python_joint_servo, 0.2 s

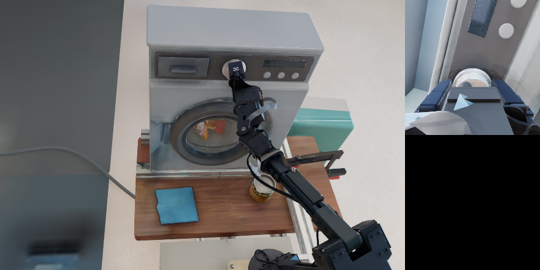R joints 23 -22 35 61 -26 15, 338 81 426, 100 1 0, 1 -30 -95, 46. Camera -206 246 922, 61 -13 -78, -7 -99 11
arm.servo_j([0.400, -0.391, 0.602, 1.070, -0.462, 0.263])
arm.gripper.move(0.046)

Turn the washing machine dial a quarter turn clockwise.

arm.servo_j([0.403, -0.388, 0.601, 1.086, -0.465, 0.569])
arm.gripper.move(0.044)
